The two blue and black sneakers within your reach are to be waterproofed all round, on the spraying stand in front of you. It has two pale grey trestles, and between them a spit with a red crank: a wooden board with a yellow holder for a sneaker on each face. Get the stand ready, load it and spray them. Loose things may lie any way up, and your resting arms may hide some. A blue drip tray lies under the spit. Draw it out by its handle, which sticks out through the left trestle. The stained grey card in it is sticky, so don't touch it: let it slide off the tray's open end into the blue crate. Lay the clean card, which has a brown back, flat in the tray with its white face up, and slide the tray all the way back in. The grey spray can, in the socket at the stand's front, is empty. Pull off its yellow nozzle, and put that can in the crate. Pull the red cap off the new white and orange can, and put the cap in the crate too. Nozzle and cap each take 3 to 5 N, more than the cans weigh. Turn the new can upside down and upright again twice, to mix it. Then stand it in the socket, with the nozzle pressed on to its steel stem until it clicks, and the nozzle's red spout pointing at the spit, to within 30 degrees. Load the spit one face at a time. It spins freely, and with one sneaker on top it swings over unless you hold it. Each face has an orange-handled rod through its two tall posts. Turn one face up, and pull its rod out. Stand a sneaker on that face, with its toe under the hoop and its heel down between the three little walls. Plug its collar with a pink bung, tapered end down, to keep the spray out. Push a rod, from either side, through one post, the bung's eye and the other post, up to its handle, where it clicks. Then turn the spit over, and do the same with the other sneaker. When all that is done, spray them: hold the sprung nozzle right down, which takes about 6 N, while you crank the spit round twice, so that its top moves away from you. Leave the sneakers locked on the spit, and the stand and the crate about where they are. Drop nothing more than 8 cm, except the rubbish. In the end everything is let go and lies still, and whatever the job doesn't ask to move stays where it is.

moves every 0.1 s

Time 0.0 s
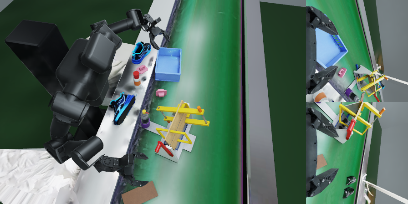C558 R488741300582557499500498400108e370730339 L519741519559557442429502429108e404706519

L503505490502503500460
L507509480503507501460
L510512470504510501460
L512513468505511501460
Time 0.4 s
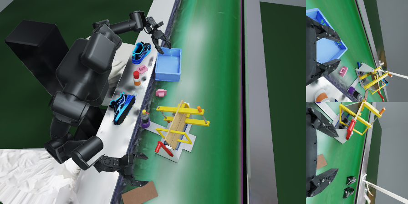C558 R488741300582557499500498400108e370730339 L522745511552560440423504436066e407705521

L512515466505511501474
L512514467505511500484
L511514466505511501494
L512514466505512501500
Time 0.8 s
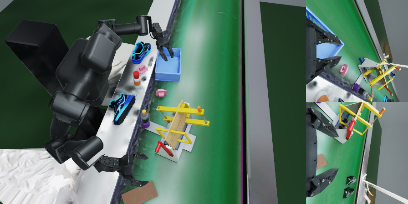C558 R488741300582557499500498400108e370730339 L526751498542565437414507450046e414704524

L508509477503508500500
L508510479503507501500
L510514474504509501500
L512515468505511501500
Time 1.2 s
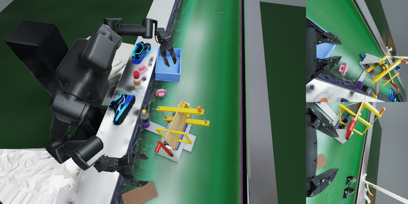C558 R488741300582557499500498400108e370730339 L530756487533569436408508461046e422703526

L507511479503507501500
L508510478503507501500
L510513474505509501500
L512514469505511501500
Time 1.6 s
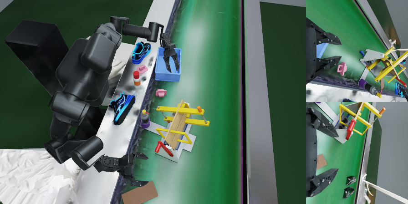C558 R488741300582557499500498400108e370730339 L533760477524573436404509473046e432701527

L508510480503507500500
L508510479503508500500
L510514473505510501500
L513514469506511501500
